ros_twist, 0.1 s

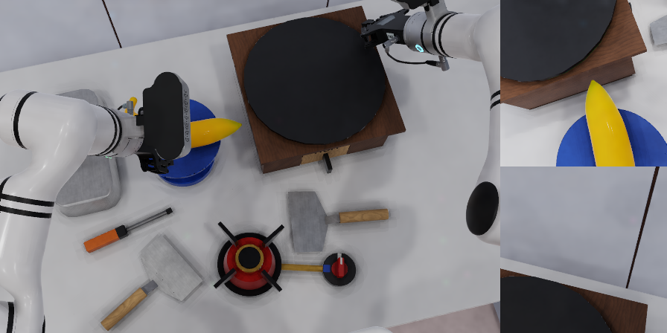R 588 -295 146, 60 21 -77, 32 -95 0, 0. L 468 64 165, 24 -30 -92, -93 19 -30, 58. Camera 109 27 1024, 32 -8 -94, -25 -97 0

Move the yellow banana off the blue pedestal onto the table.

right_twist: {linear: {x: -0.001, y: -0.003, z: -0.022}, angular: {x: 0.00, y: 0.00, z: 0.00}}
right_gripper: {position: 0.000}
left_twist: {linear: {x: 0.018, y: -0.015, z: -0.002}, angular: {x: 0.35, y: -0.06, z: -0.11}}
left_gripper: {position: 0.058}
